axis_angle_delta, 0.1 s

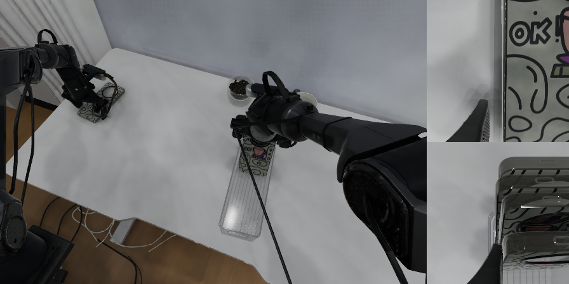R 416 -22 157, 41 4 -91, 10 -100 0, 80. L 428 532 17, -1 0 -100, -12 -99 0, 97. Camera 19 -41 713, 51 19 -84, 34 -94 0

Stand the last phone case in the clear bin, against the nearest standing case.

right position: -0.1 0.1 -1.5; rotation: 0.85 -0.22 -0.47 0.6; gripper: 6.9
left position: 0.3 0.2 -0.3; rotation: 0.53 -0.84 0.11 1.2; gripper: 9.8
